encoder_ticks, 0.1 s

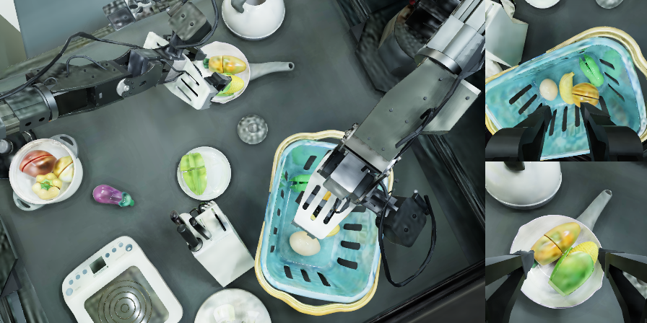R joints 12 23 11 -21 11 13, -113 96 75, -9 71 -70, 95 27 15, 61. L joints 26 -1 15 5 67 -95, 173 141 167, 13 -8 -99, -47 87 -13, 33. Camera 164 11 753, -14 8 -99, 43 90 1
2182,2310,2168,1806,2169,2193,61,2345,2035,2221,2104,2811,970,33

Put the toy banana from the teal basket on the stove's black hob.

2182,2310,2168,1806,2169,2193,61,2334,2115,2139,2178,2893,841,32
